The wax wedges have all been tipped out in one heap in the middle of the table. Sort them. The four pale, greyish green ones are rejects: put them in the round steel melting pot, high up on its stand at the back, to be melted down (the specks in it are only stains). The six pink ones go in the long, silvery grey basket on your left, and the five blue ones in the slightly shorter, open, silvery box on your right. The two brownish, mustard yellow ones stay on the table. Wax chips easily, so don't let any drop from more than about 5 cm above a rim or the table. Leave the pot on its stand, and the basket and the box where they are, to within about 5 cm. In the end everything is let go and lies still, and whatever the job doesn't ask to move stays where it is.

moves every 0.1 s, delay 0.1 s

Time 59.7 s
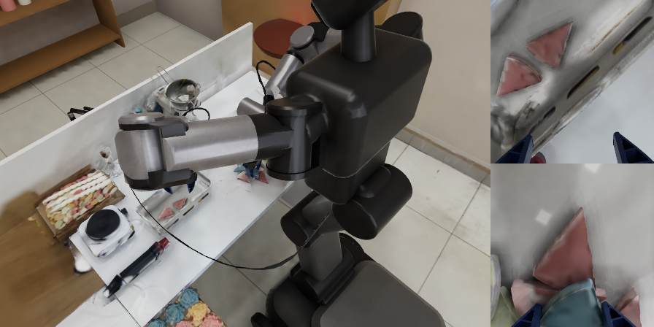C550 R508748444500600500446500416040e550642482 L448719400499600501600501507052e456610349

R500500500500500500495
R500491500500500500507
R500482500
R496467503
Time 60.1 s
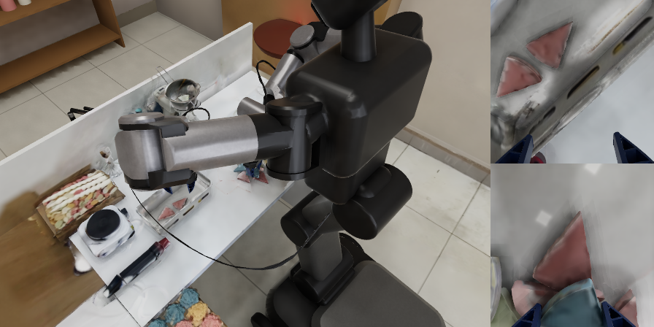C550 R509745443500600500446500416039e550640483 L448719400499600501600501507052e456610349

R493458506
R488456508
R486459508
R490476506
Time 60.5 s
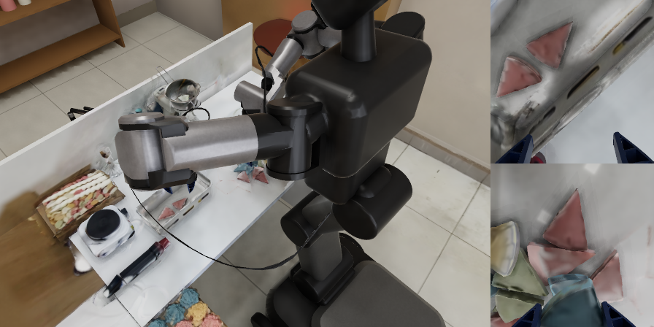C550 R506729445501600500446500416039e549632487 L448719400499600501600501507052e456610349

R495492503
hold
hold
R505500515500504500500
R510500529500507500500
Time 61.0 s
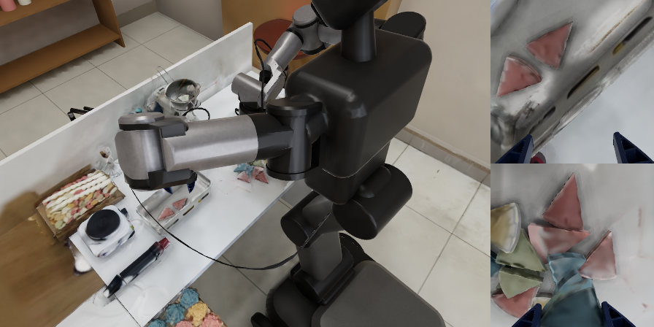C550 R505727447500600500445500417039e550629489 L448719400499600501600501507052e456610349

R509501527500506500500
R509502526500506500500
R510501530500508500500
R512502536500509500500
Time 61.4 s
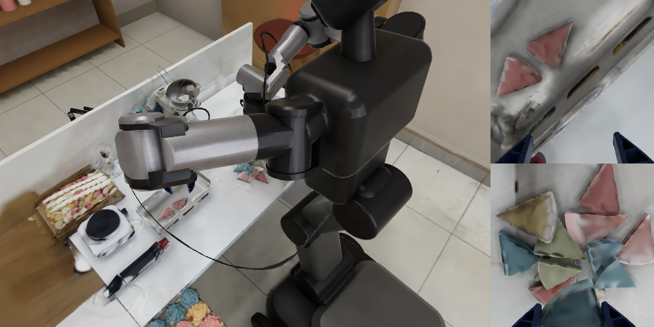C550 R509727460500600500436500423039e557628496 L448719400499600501600501507052e456610349

R512502534500509500500
R513502535500509499500e519492515
R512501535500509500500e519492514
R512500537501509500500
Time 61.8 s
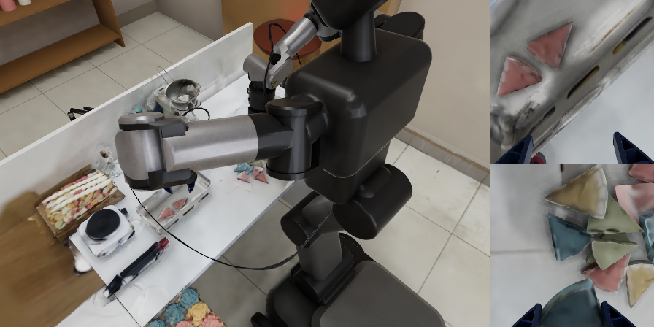C550 R514727474500600500427500432039e565626502 L448719400499600501600501507052e456610349

R512501536500508500500
R512502534500508500500
R512502536500510500500
R512501535500509500500
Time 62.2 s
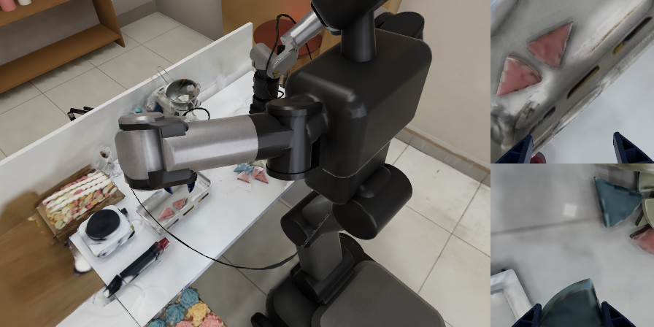C550 R518727488500600500420500440039e573624507 L448719400499600501600501507052e456610349

R512501536500509500500
R511501535500509500500
R511501536500509500500
R511501536500509500500
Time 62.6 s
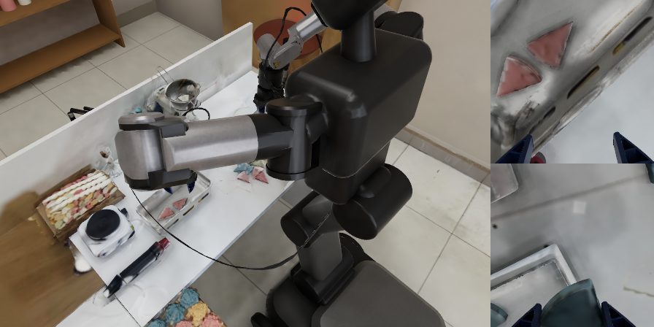C550 R523728502501600500413501450039e579623510 L448719400499600501600501507052e456610349

R511503536500510500500
R511504536500510501500
R511505535500509501500
R509517525500508500500
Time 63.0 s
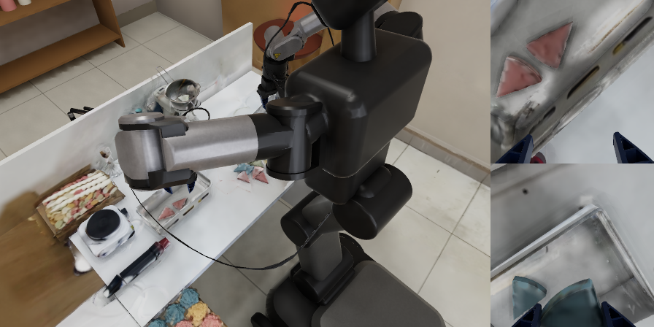C550 R528729516500600500408500461039e583624511 L448719400499600501600501507052e456610349

R505530516500506500500
R504532509500504500500
R504531504
R502531501
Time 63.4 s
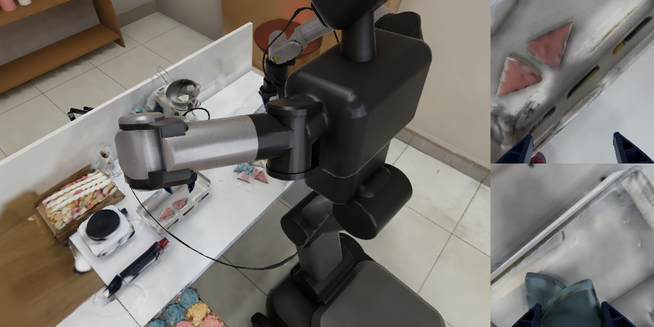C550 R529740522500600500405500468039e583630509 L448719400499600501600501507052e456610349

R501520499499500499514
R501507500500500499511
R500501500500501500506
hold
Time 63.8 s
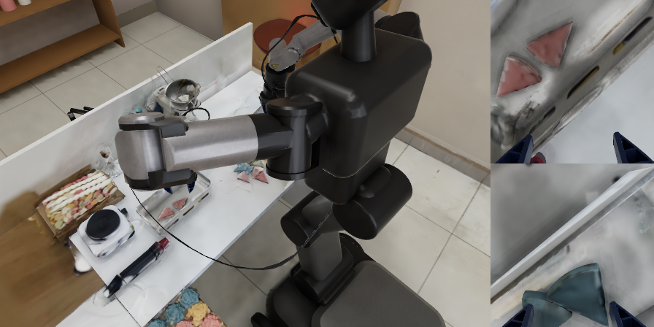C550 R529745521501600500405501468050e581634508 L448719400499600501600501507052e456610349

hold
hold
R499489500
R499477500
R500462508
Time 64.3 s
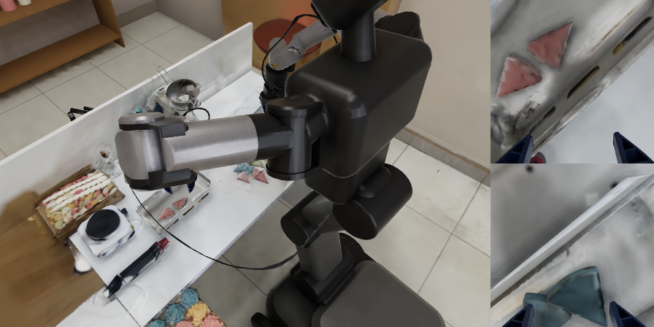C550 R530741521501600500405501468050e583631509 L448719400499600501600501507052e456610349

R502455513
R504452521
R505453524
R505456525
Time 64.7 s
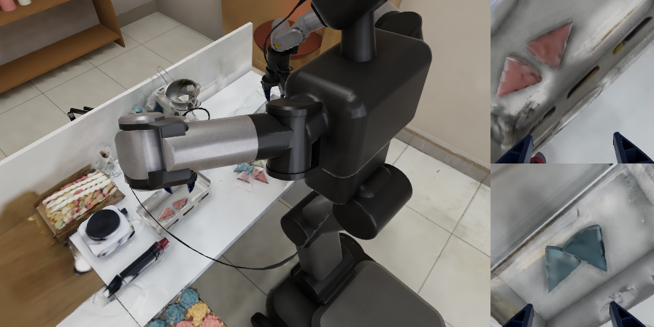C550 R532724527501600499405501467050e588621512 L448719400499600501600501507052e456610349

R505459523
R502476513
R500491506
hold
